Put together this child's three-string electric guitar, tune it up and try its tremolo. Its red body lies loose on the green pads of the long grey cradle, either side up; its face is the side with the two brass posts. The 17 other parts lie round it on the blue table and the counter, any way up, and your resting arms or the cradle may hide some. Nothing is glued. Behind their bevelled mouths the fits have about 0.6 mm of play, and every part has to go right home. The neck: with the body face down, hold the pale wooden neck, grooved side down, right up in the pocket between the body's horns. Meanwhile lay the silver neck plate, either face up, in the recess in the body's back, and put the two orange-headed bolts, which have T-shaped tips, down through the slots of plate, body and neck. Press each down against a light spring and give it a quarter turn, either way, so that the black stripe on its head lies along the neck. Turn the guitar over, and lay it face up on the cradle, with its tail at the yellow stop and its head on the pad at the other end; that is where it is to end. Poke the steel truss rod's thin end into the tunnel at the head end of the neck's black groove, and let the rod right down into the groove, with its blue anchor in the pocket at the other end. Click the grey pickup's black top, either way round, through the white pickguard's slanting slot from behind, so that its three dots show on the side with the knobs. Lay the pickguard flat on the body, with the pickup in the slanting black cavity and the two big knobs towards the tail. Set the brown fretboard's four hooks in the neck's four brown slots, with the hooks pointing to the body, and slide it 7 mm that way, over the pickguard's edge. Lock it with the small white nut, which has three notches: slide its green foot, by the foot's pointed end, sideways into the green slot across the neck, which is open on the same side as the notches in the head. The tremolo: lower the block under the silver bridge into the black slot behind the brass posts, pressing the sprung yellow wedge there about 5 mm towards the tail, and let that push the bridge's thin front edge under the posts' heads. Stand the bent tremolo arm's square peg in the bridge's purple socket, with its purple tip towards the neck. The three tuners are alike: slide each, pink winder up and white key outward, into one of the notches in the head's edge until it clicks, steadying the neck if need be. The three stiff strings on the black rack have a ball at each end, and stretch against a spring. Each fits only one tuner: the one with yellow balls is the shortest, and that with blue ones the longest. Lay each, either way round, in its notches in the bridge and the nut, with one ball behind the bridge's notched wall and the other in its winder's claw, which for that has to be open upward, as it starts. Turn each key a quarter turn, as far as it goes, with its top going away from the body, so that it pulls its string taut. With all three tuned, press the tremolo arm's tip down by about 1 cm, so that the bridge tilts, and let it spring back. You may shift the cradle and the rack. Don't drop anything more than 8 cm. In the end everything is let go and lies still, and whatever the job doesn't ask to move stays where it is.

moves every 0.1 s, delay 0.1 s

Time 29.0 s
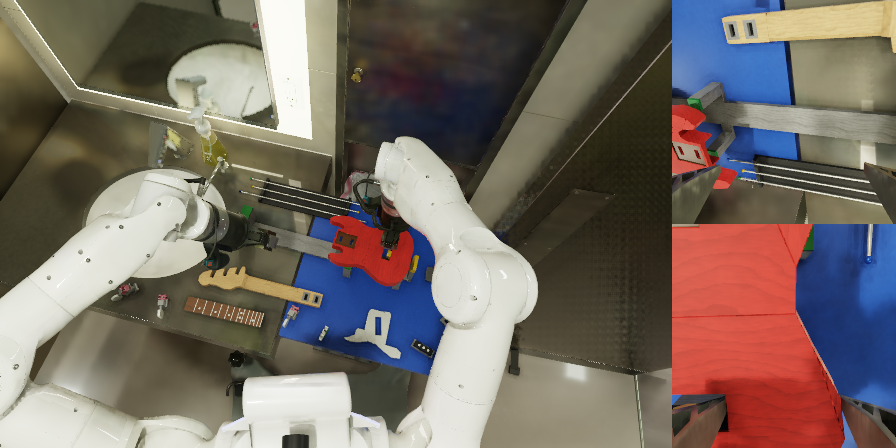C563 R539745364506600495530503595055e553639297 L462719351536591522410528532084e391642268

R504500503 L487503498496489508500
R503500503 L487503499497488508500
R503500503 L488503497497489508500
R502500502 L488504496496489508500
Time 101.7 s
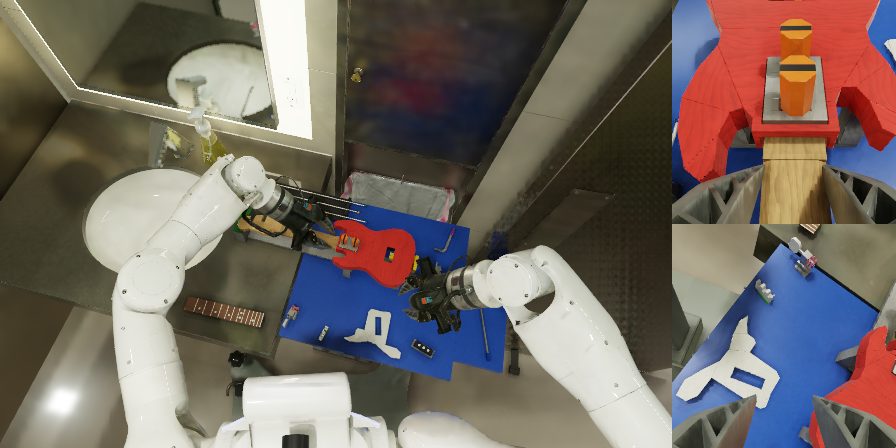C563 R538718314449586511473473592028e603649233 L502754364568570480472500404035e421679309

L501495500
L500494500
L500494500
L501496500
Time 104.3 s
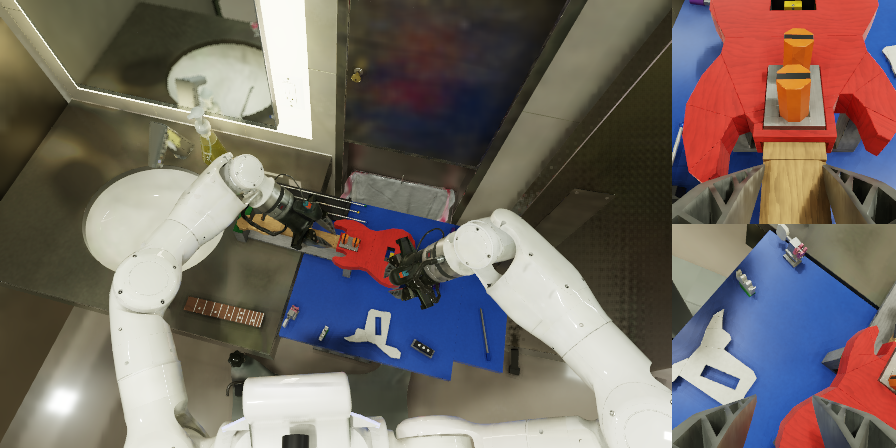C563 R531722326455589504467479592028e598642254 L503752364569570480472500404035e421678309

R490508520498498497500
R490508520498498497500
R485509526497497497500
R483511531496497496500
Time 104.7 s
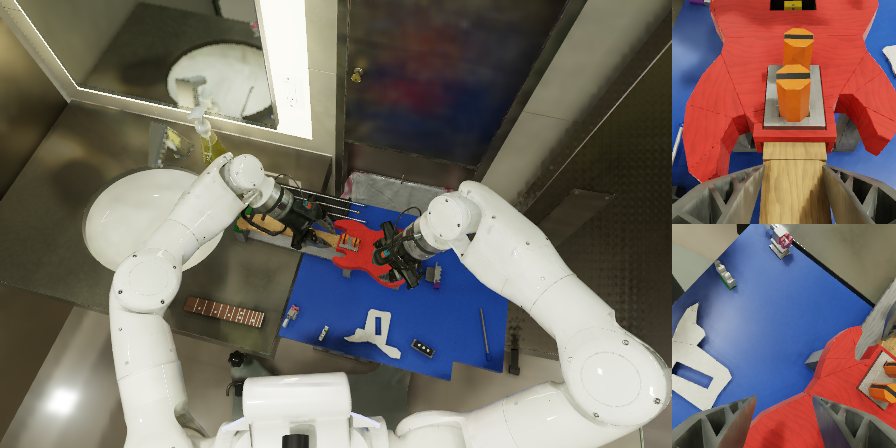C563 R525726336460592499462485591028e588637269 L503752364569570480472500404035e421678309

R490507521498498497500
R490507521498498497500
R487509526497498497500
R484510529497497497500e472513537
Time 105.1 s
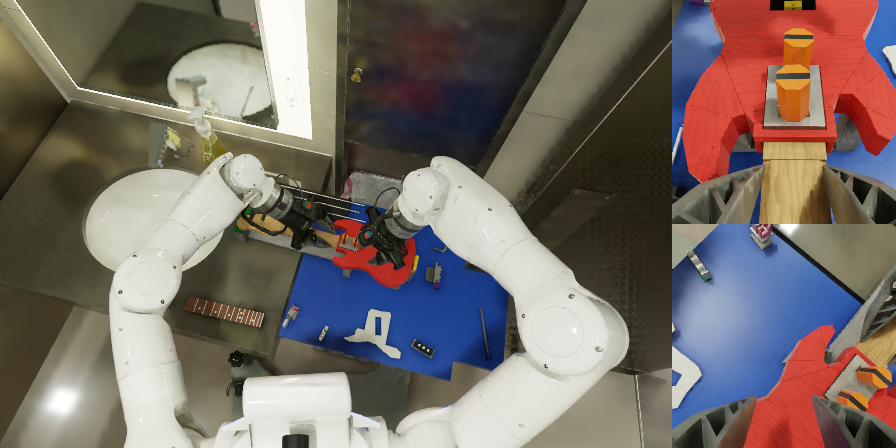C563 R520729346465593494458490590028e577637282 L503752364569570480472500404035e421678309

R490508520497498497500
R491506517498498498500
R492505517498498498500
R492505516
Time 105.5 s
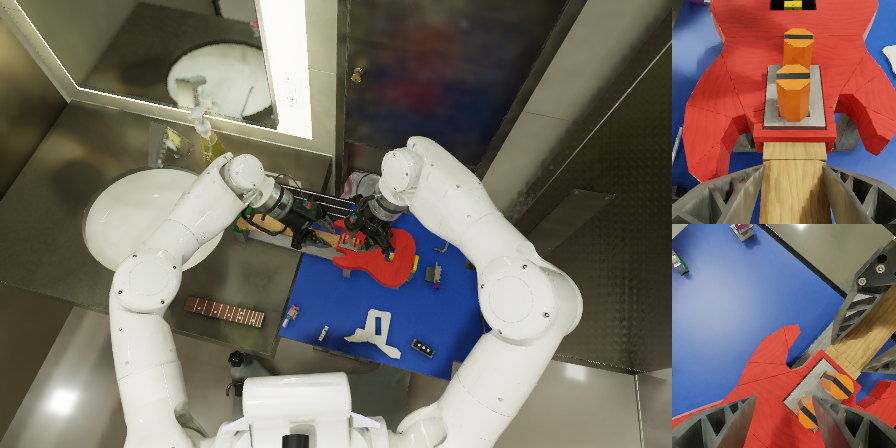C563 R515733354469594489455495589028e568641293 L503752364569570480472500404035e421678309

R494504513499499499500
R495503509
R495502508499499499500
R497502506
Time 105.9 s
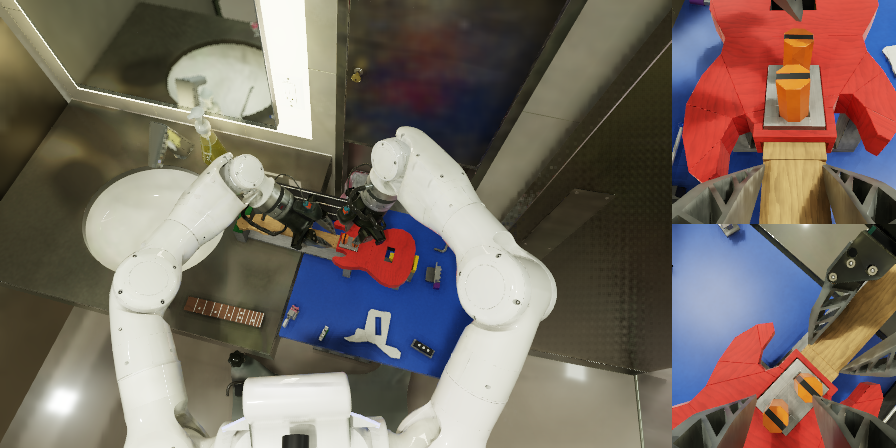C563 R513734359471595487453498588028e562644298 L503752364569570480472500404035e421678309

R497502506499500499500
R497502505e488503506
R496501505499499500500
R499502506
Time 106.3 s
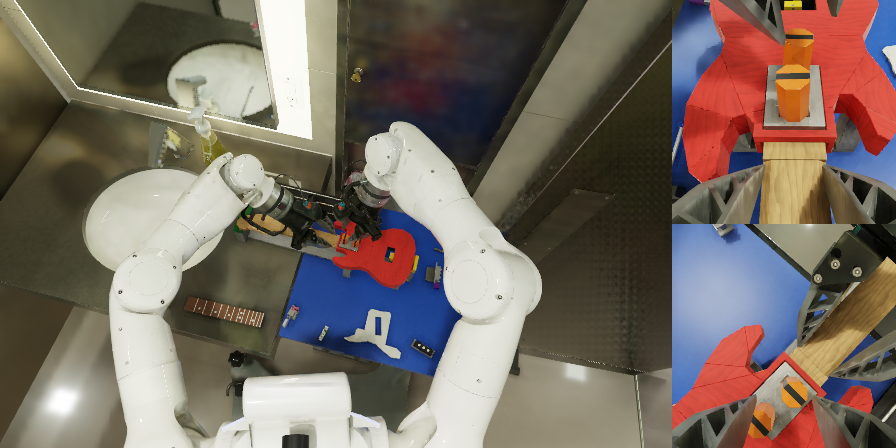C563 R511735361472595486453499588028e559646300 L503752364569570480472500404035e421678309

R500501504
hold
hold
hold
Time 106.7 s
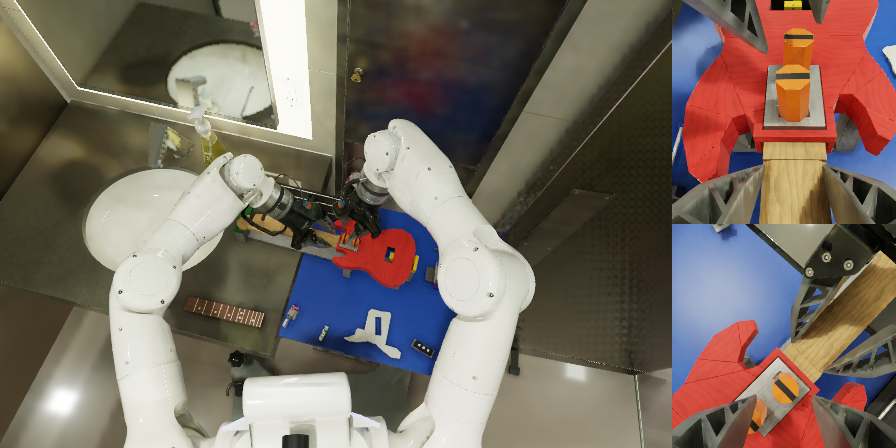C563 R511735362472595485452500588028e557647301 L503752364569570480472500404035e421678309

R499505499
R500510499
R501512499
R502510500500501499500
R501506500
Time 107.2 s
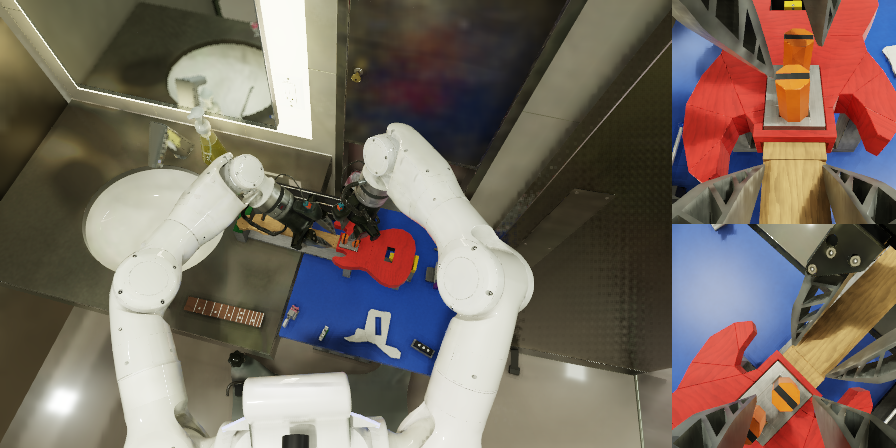C563 R511738362472595485452499588028e557648302 L503752364569570480472500404035e421678309

R501506500500500499496
R500507500
R499507499
R499507499
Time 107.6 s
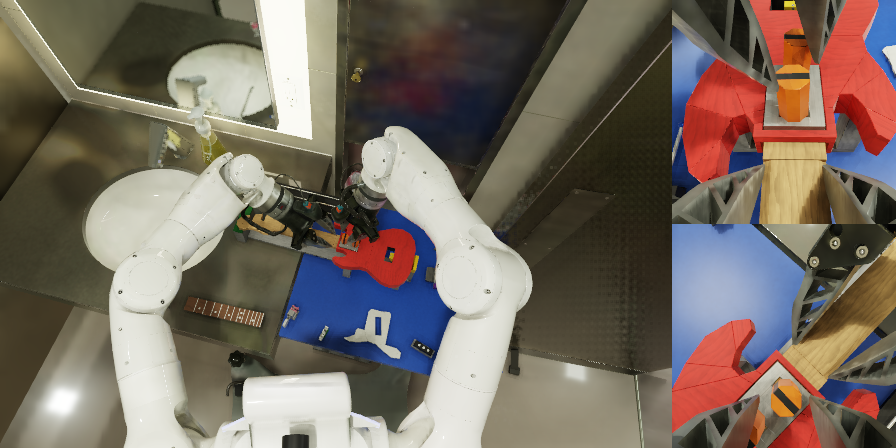C563 R510740362472595485452500588025e557648302 L503752364569570480472500404035e421678309

R500505499
R501503500
R502501501
R502501500
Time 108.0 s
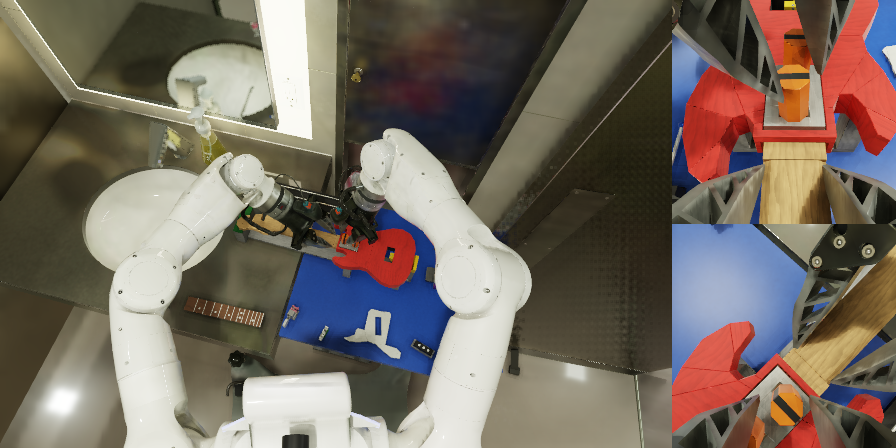C563 R510742361472595485452500588025e557648302 L503752364569570480472500404035e421678309

R501501501e496497500
Re496497500
hold
hold
hold
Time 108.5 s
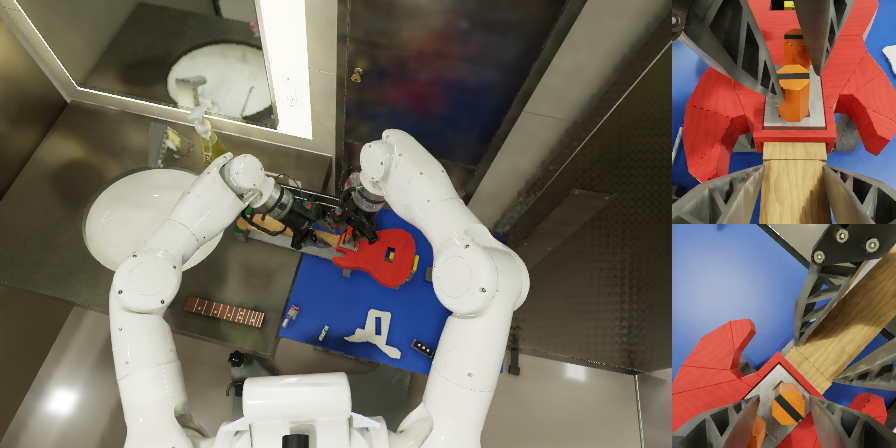C563 R510742362473595485452500588025e556648302 L503752364569570480472500404035e421678309

hold
hold
hold
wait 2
R500500500500501500475
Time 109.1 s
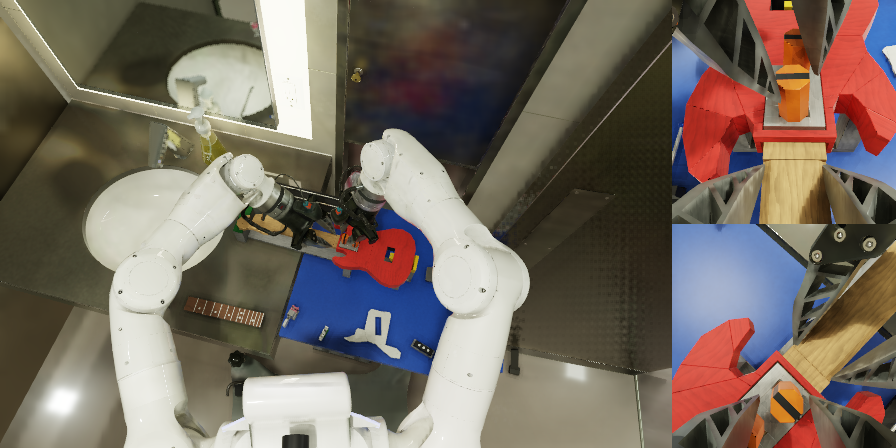C563 R510742362473595485453500588025e556648302 L503752364569570480472500404035e421678309

R500500500500501500475
R501500499500500500486
R501500499500500500486
R500500500500500500486
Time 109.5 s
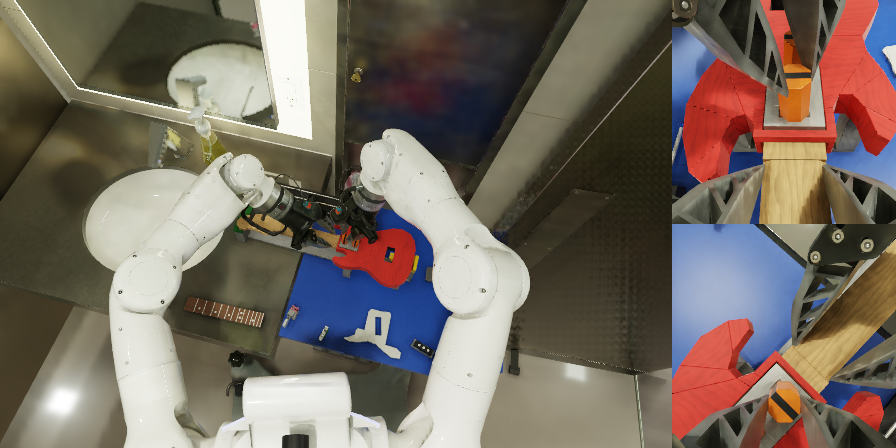C563 R510742362473595486453500588015e556648302 L503752364569570480472500404035e421678309

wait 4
R501501499
R501503499
R501503499
R501502500
R501501500
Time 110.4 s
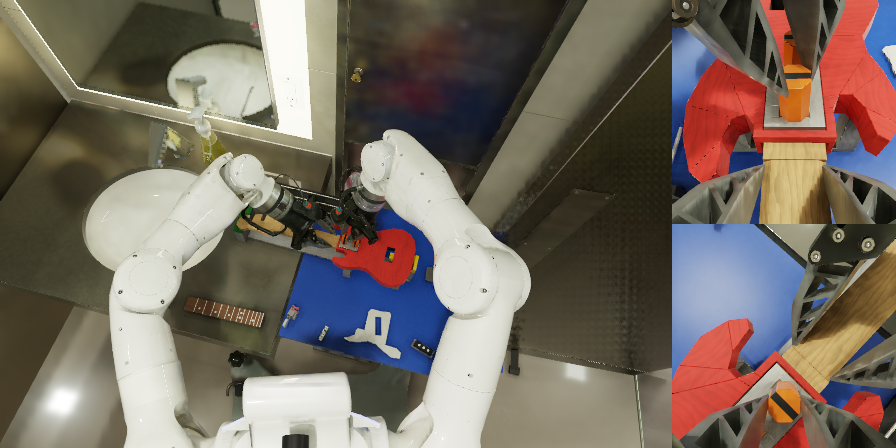C563 R510742362472595486453499588015e556647302 L503752364568570480472500404035e421678309

hold
R501501499499508500490
R501501499499517500490
R501501498500520500490
R501501498500519500490
R501500498500519500490
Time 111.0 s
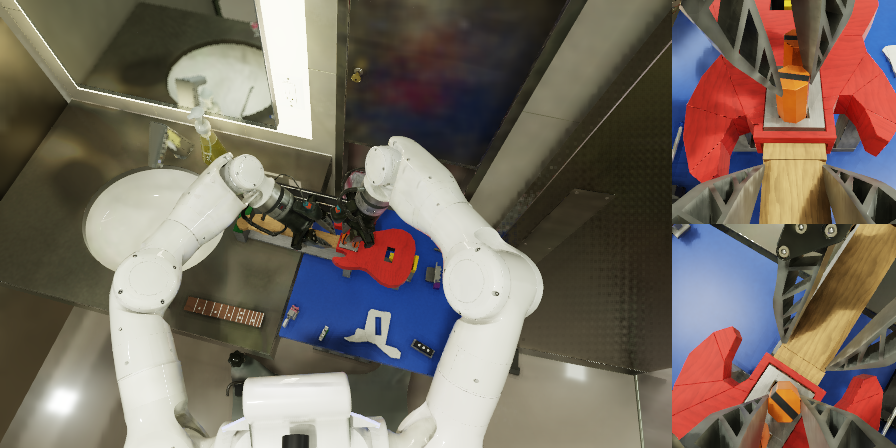C563 R510742362470595492475500597015e559645299 L503752364568570480472500404035e421678309

R501501498500519500490
R501501497499519500490
R501501497499519500490
R501501497499519500490
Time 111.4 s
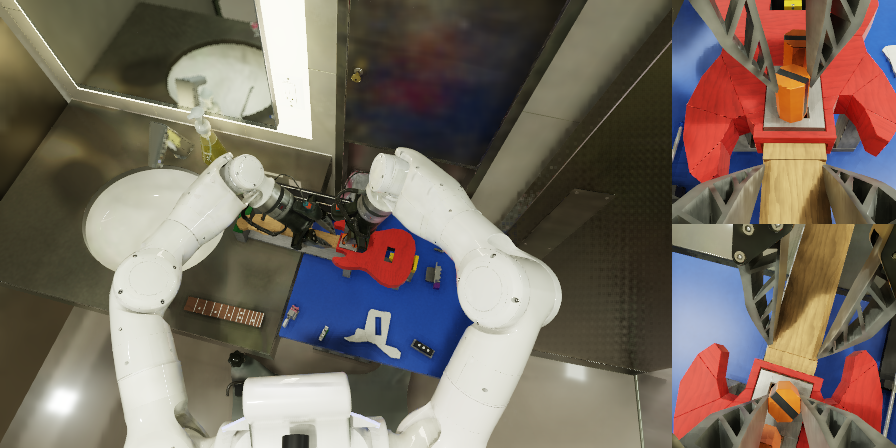C563 R510742362468595501503500600015e563641295 L503752364568570480472500404035e421678309

R500501497499519499490
R500501497500519499490
R500500497500519500490e513499492
R500500497499511500490e510501496
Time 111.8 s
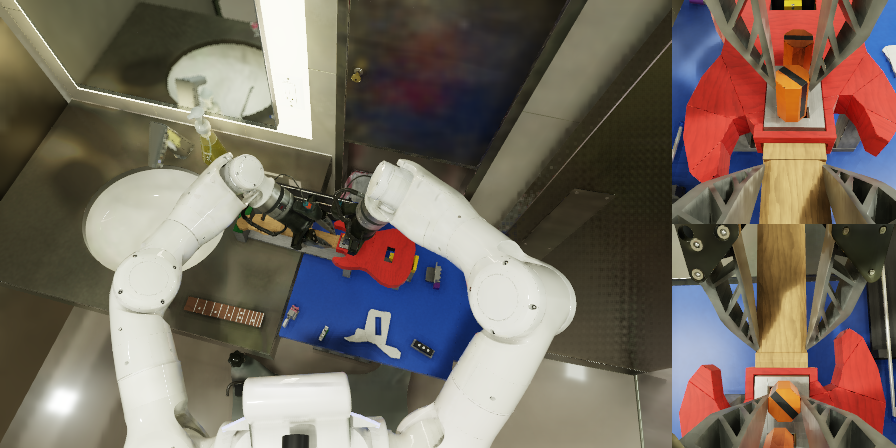C563 R510742362470595510532500595015e565639292 L503752364568570480472500404035e421678309

R500501497
R500501498
R500501498
R500501498
R500501498
R500501498
R500501498
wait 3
R500501497
R499501496
R499500496500508500490
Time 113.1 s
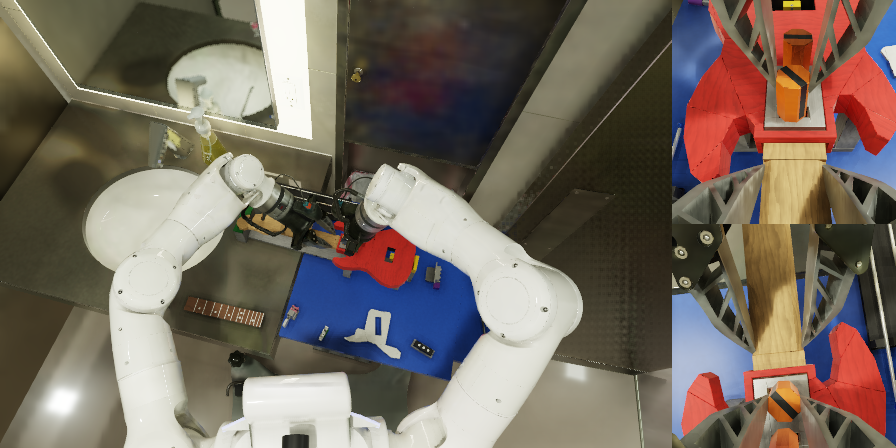C563 R510742362471595512538500593015e568639291 L503752364568570480472500404035e421678309

R499500496500516500490
R499501496500518500490
R499501497499518500490
R499500497499518500490
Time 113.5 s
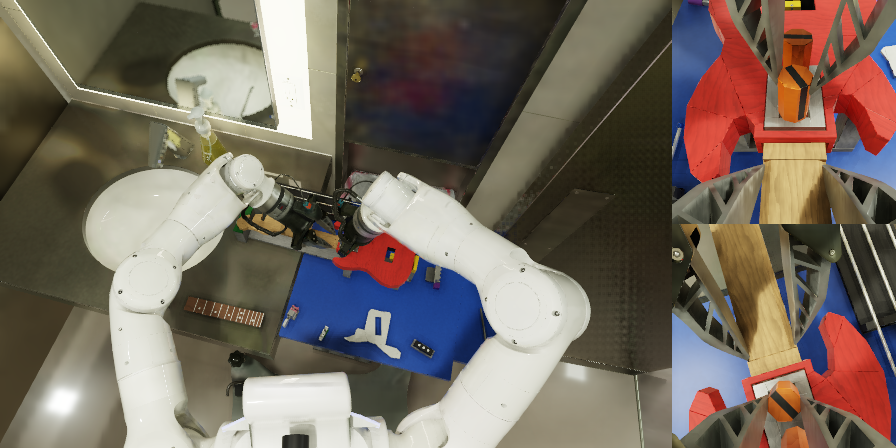C563 R510742362474595519558500582015e569638289 L503752364568570480472500404035e421678309

R500500497500518500490
R500500497500518500490e486487494
R500500497499519500490e481485495
R500500498500519499490
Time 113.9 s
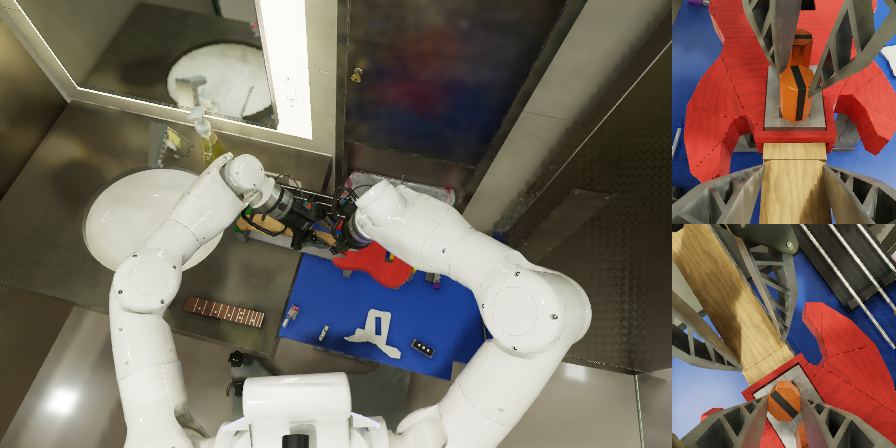C563 R510742361479595525578501562015e567635287 L503752364569570480472500404035e421678309

R500500498500518499490
R500500498500510499490
hold
hold
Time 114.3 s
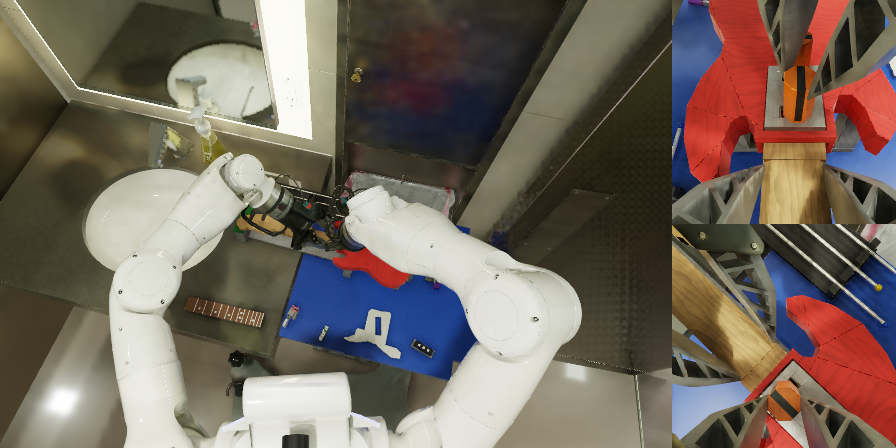C563 R510742361485595528589501545015e561631286 L503752364569570480472500404035e421678309

hold
R500500499500500500514
R500500499500500500512
R500500499500500499509
R501498504
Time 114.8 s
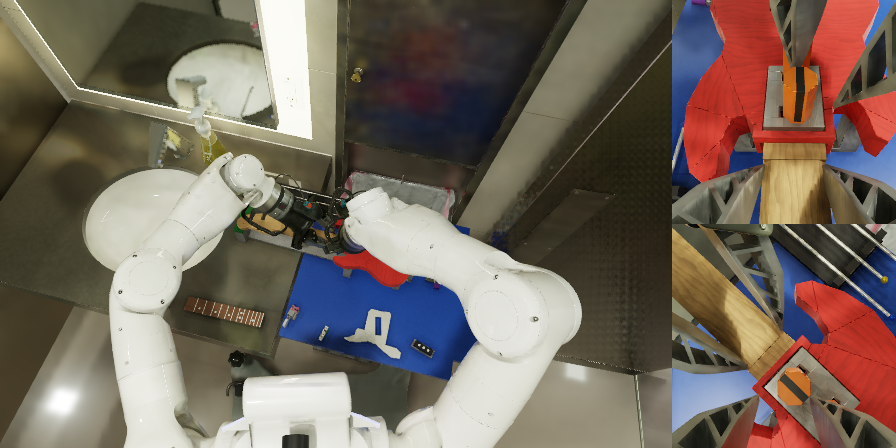C563 R510743359485595527589501546025e561631286 L503752364569570481472501404035e421678309

R501498504
R501498504
R500498503
R500499502
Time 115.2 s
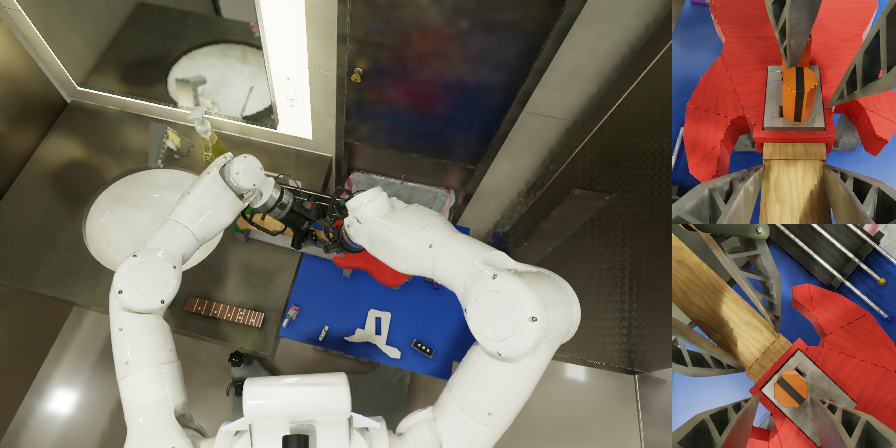C563 R510743360486595527589500545026e561631286 L503752364569570480472500404035e421678309

hold
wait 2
R502489497
R505477494499500500500
R508482495496499499500
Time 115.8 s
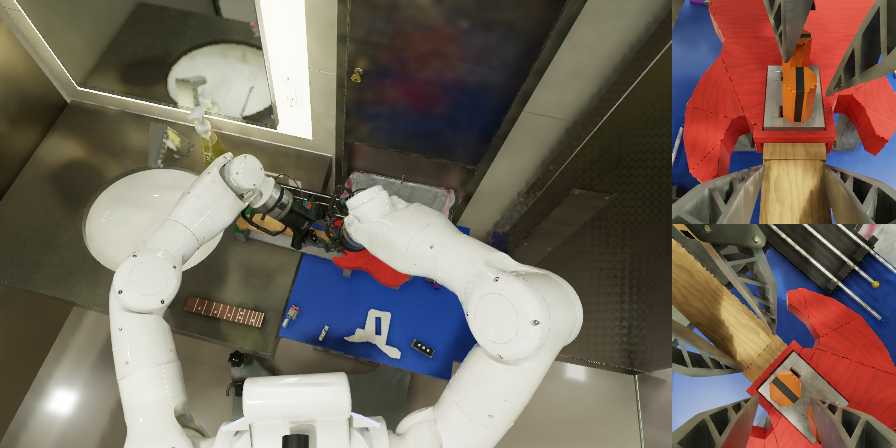C563 R511740360486595527589500545026e561630285 L503752364569570480472500404035e421678309

R507493499495499498500
R507498501495500498500
R506499500495500498500
R506499501496499499500
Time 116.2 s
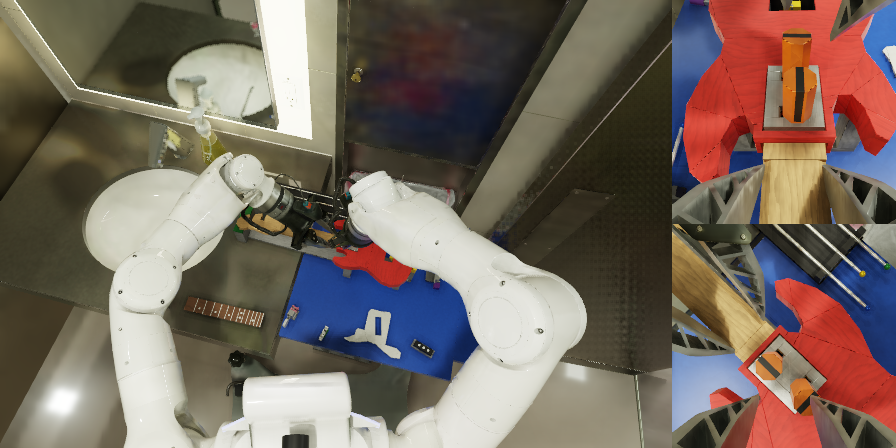C563 R514736359489597521589500546026e561629284 L503752364569570480472500404035e421678309

R505499501496499499500e489498502
R505499500496500499500e486496501
R506499500497500498500
R504500500
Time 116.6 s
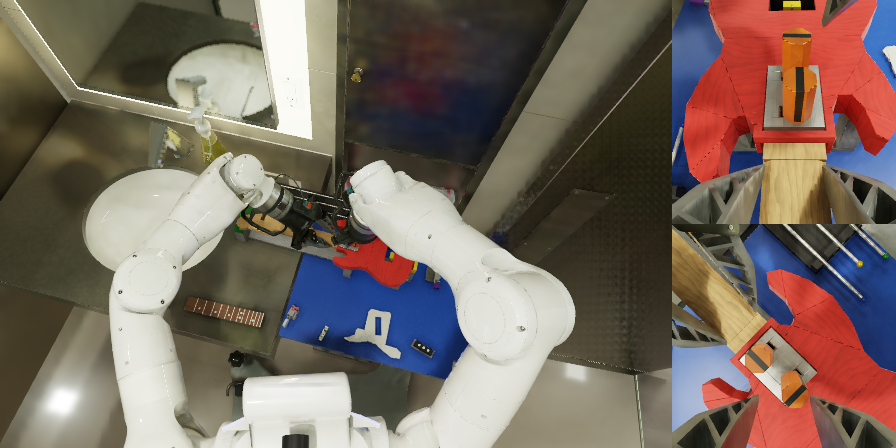C563 R516736359491598516588501547026e558629285 L503752364569570480472500404035e421678309

hold
hold
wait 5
R501505500
R501509500
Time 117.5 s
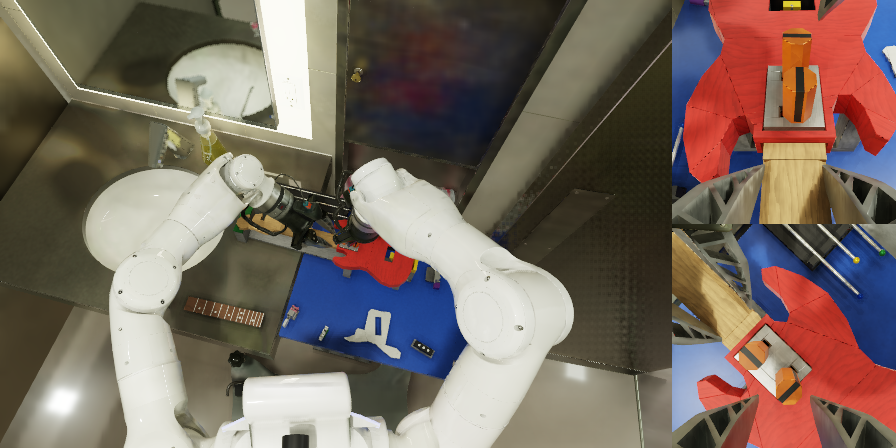C563 R517736359491598515588501547026e557629286 L503752364569570480472500404035e421678309

R501510500
R501508499e490497500
R501505500e488495498
R501503500
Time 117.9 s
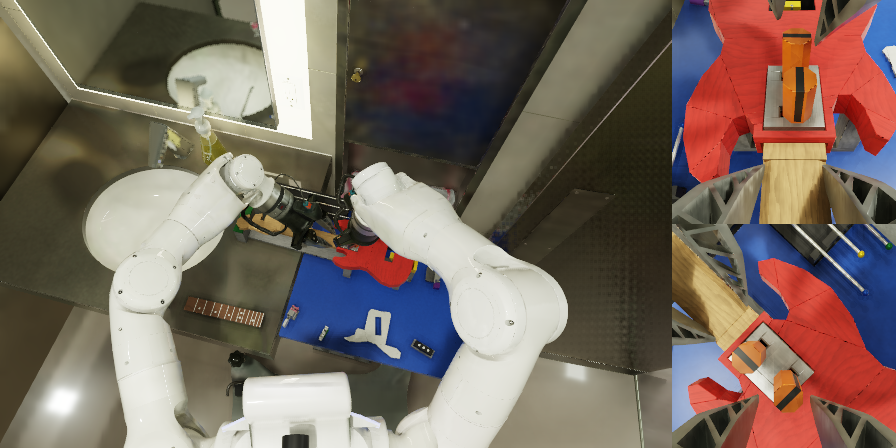C563 R517740359491599514588501547026e556630287 L503752364569570480472500404035e421678309

R500504502
R499506501
R499506501e490498501
R500503501e491497499
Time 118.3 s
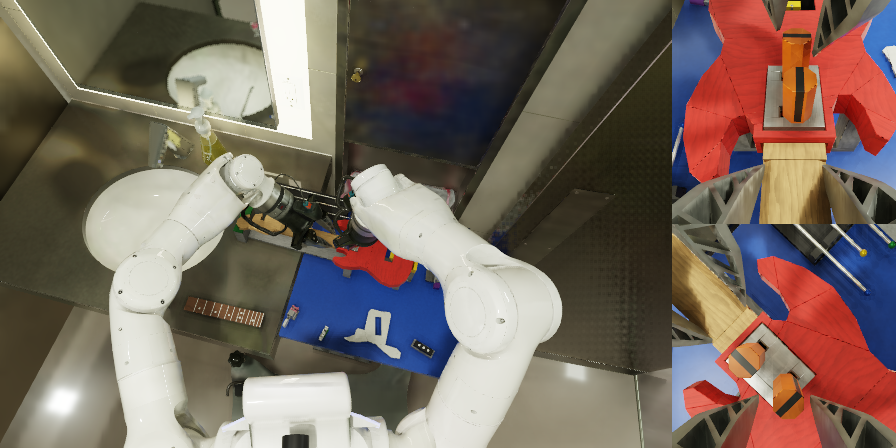C563 R517742359491599514588501547026e554630287 L503752364569570480472500404035e421678309

hold
hold
hold
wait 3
R500500500500500500474
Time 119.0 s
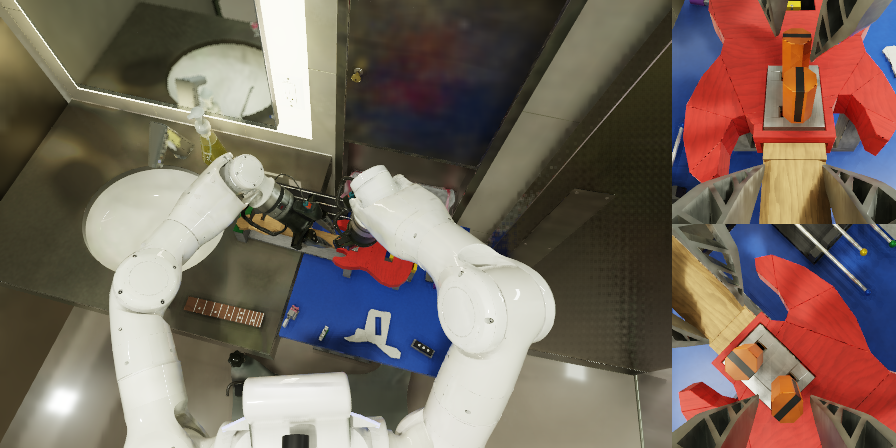C563 R517742360491599515588501547026e552629287 L503752364569570480472500404035e421678309

R500500500500500500474
R500500500500500500486
R500500500500500500486
R500500500500500500486
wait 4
R500502500
R500505499
R500505499
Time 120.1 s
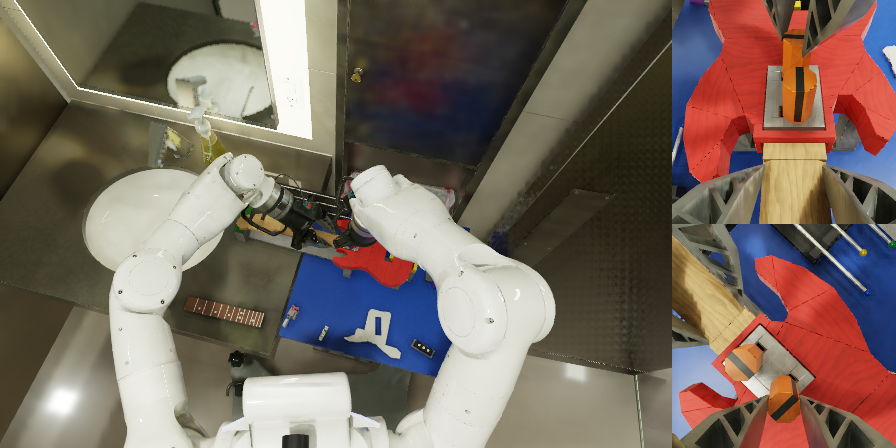C563 R517742360491598515588501547015e551629287 L503752364569570480472500404035e421678309

R501504499
R501504499e494499500
R501504499e494499500
R501503498
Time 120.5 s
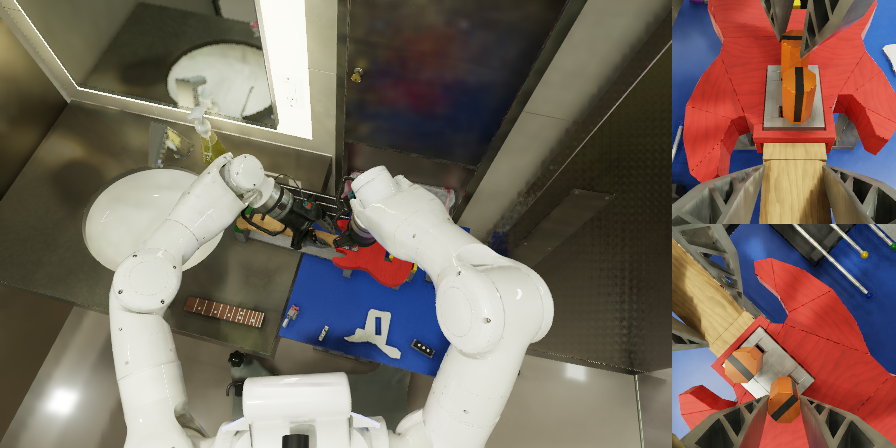C563 R517742360491598515588501547015e551629287 L502752364568570480472500404035e421678309

R501503498
R501503498
R501503498
R501503498
R501503498
R501503498
R501503498
R501503498
R501503498
R502503497
R502502497
R502502497
R501503497
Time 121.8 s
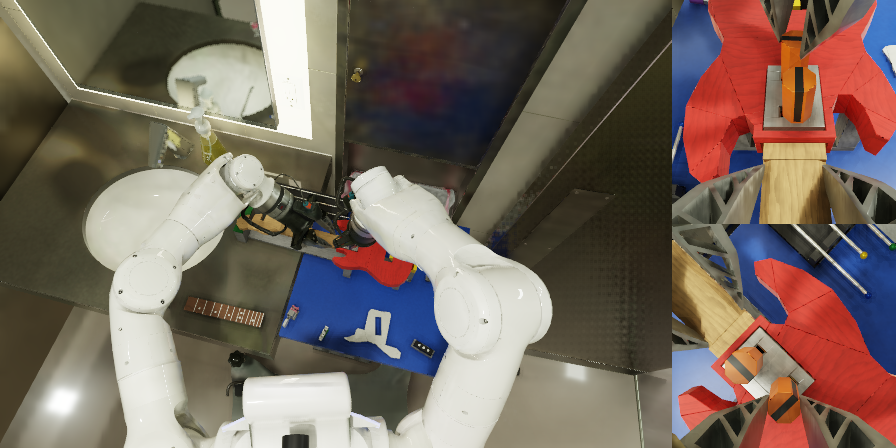C563 R517742360491598516588501547015e550629287 L502752364568570480472500404035e421678309

R500503497
R500503498
R500503498e489498499
R500503499e488497499
R501502499
R502502499
R502502499
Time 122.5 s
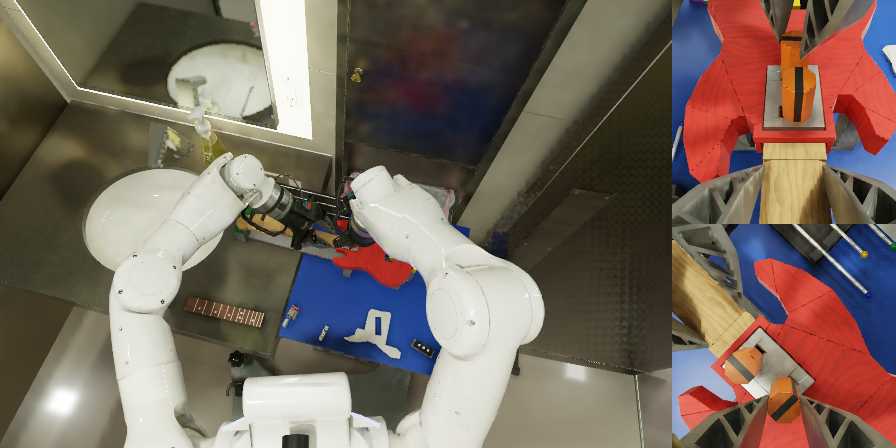C563 R517742360491598515588501547015e547628286 L502752364568570480472500404035e421678309

R502502498
R501503498e491498498
R501503498e489498499
R501503498
R501503498
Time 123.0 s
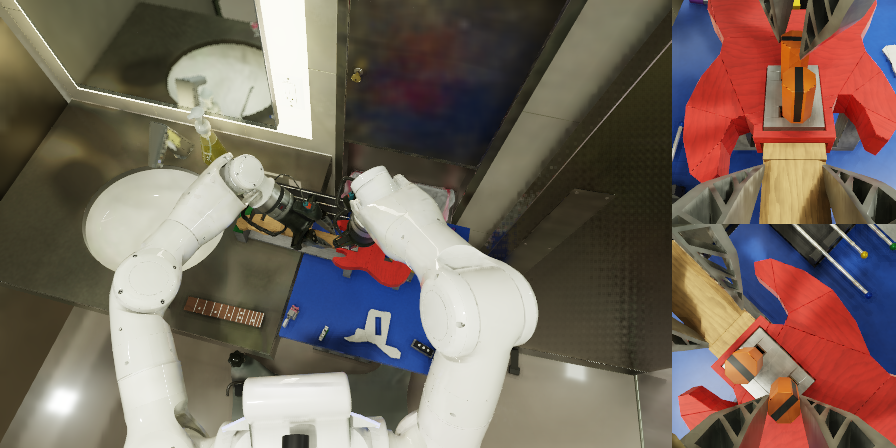C563 R517742360491598515588501547015e545627286 L502752364568570480472500404035e421678309

R501503498
R501503498
R501503498
R501503498
R501503498
R501503498
R501503498
R501503498
R501503498
R501503498
R501503498
R501503497500491499490
R502503496500483499490
R502503496499481500490
R501504497499481500490
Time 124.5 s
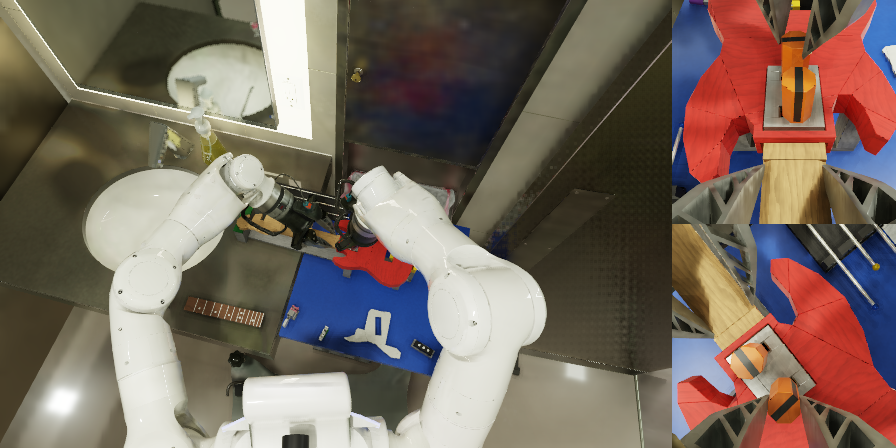C563 R517742360489598515579500561015e548628286 L503752364568570480472500404035e421678309

R501504498499481500490
R501504498499481499490e502505505
R501504498499481499490e500504505
R502504499499480499490
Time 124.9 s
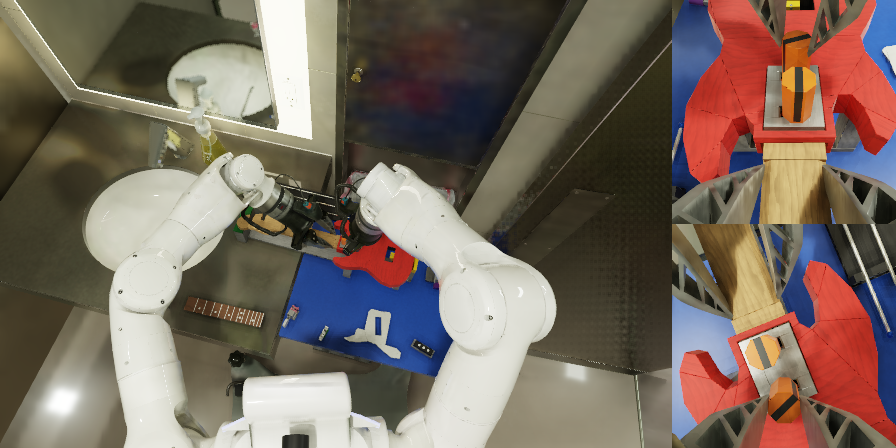C563 R517742360485598511559500581015e552630288 L503752364568570480472500404035e421678309

R502504499499481500490
R502504499500481500490
R502503499500481500490
R502503499499481499490
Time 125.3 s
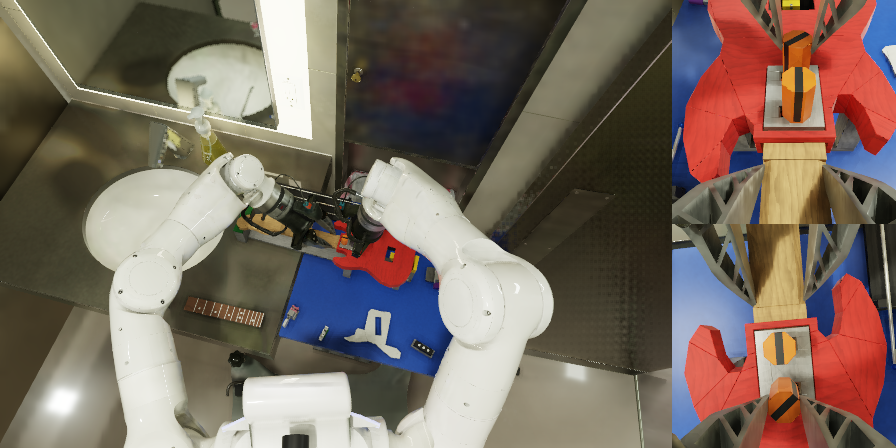C563 R517742359483598506533500594015e553632290 L503752364568570480472500404035e421678309

R502503499499489499490
R502504499
R502504499
R502503499
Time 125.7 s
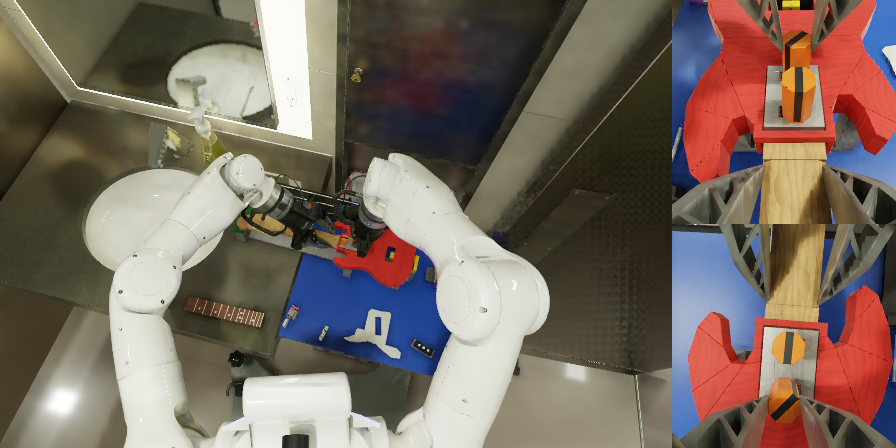C563 R517742359482598504520500598015e552633291 L503752364568570480472500404035e421678309

R502503499
R502504499
R502504499
R502503499
R502503499
R502503499
R502503499
R502504499
R502504499
R502503501
R503503503
R503503502500492499490
R503503501500484499490
R503503501500481499490
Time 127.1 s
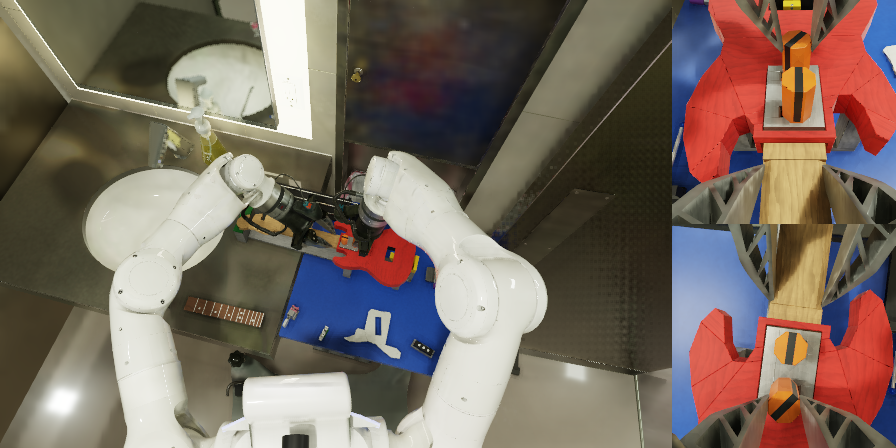C563 R517742360482598502512500599015e552634292 L503752364569570480472500404035e421678309

R503503502500481499490
R503503502500481499490
R503503502501481499490
R503503502501481499490
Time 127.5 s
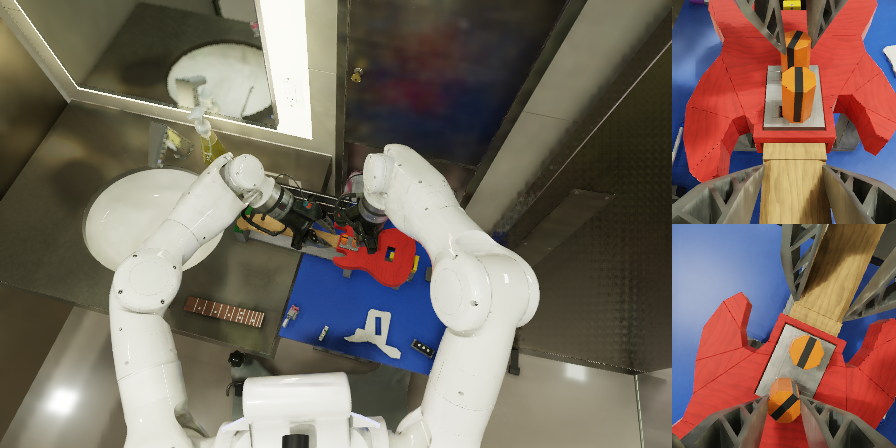C563 R517742360482598496483500599015e551636295 L503752364569570480472500404035e421678309

R503503502500482499490
R503503502500482499490e503510508
R503503502501481499490e503510507
R503503501500489500490
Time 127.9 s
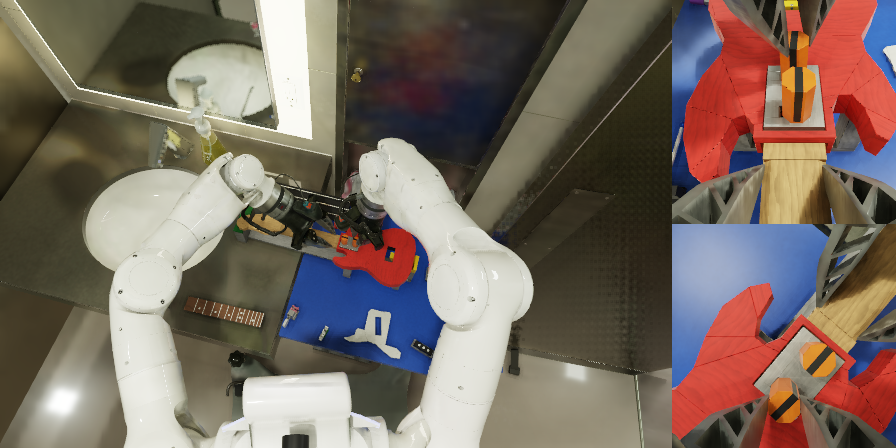C563 R517742360484598492456500590015e551639297 L503752364569570480472500404035e421678309

R503503501
R503503501
R503503501
R503503501
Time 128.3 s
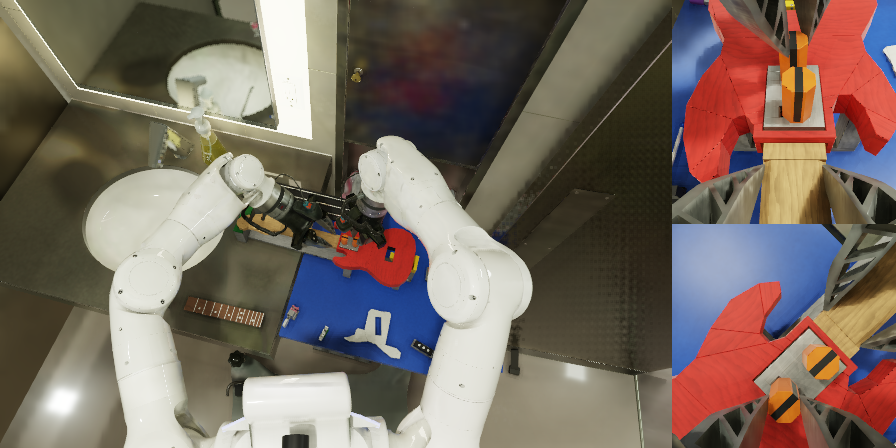C563 R517742360484598491450500587015e552640298 L503752364569570480472500404035e421678309

R503503501
R503503501
R503503501
R503503501
R503503501
R503503501
R503503501
R503503501
R502502500
R501501500
R501501500500501499514
R501501500500501499512
R501501500501500499509
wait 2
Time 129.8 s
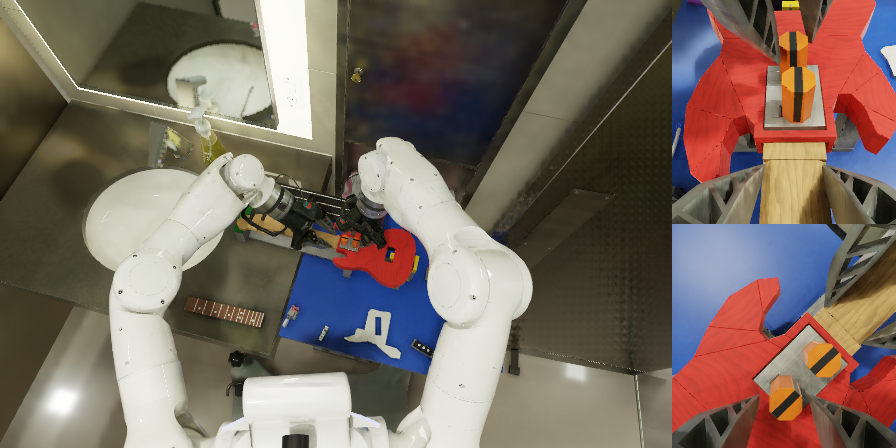C563 R517743360484598491451500587026e552640298 L503752364568570480472500404035e421678309

hold
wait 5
R501493501
R502487501
R502483502
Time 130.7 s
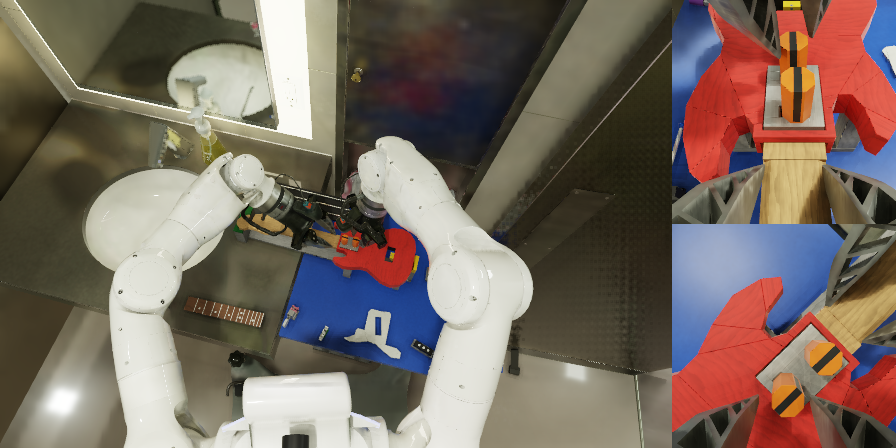C563 R518741360485599492451500587026e552639297 L503752364569570480472500404035e421678309

R501483502
R501490502
R500496501
hold
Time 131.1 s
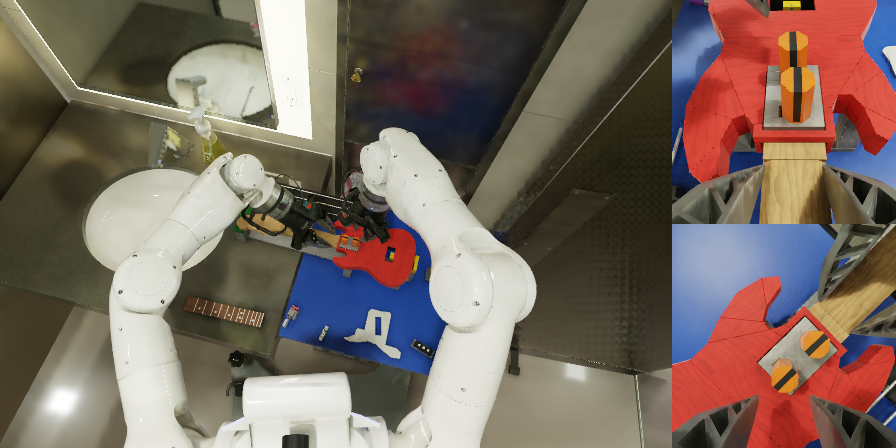C563 R519737361485599492451500587026e552638296 L503752364569570480472500404035e421678309

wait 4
L500501500
L500502500
L500502500
hold
hold
hold
L500501500500501499514
L500501500500500499513
L500501500500500500511
hold
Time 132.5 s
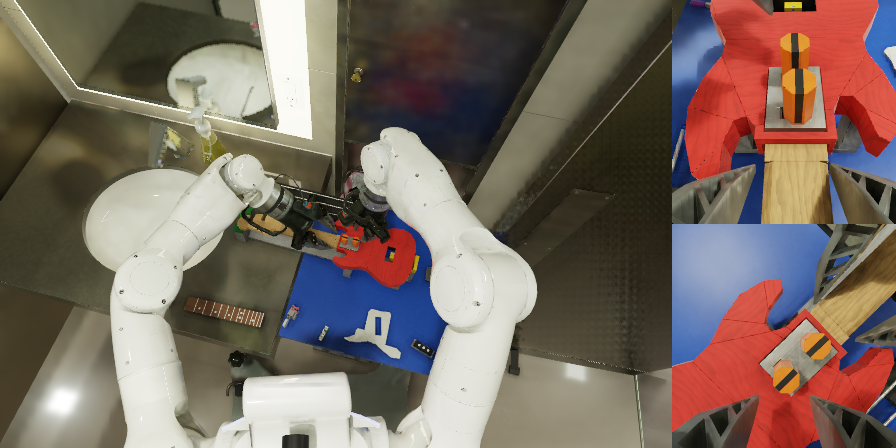C563 R518736360485599492451500587026e552638296 L503752364569569480472501404046e421679309

hold
hold
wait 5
R510498490500500499500
R521496479501500498500
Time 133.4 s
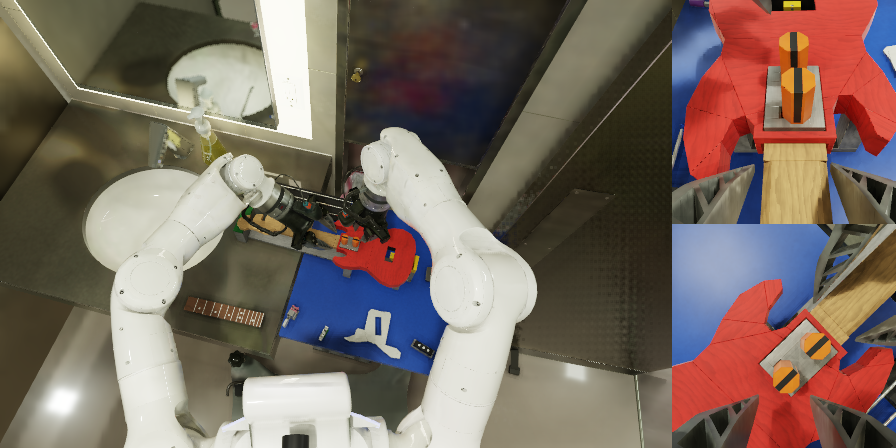C563 R519736360485598492451500587026e553637295 L503752364569570480472501404047e421679309

R528495475502500497500
R527496474502500497500
R527496475502500496500
R527496475502500496500
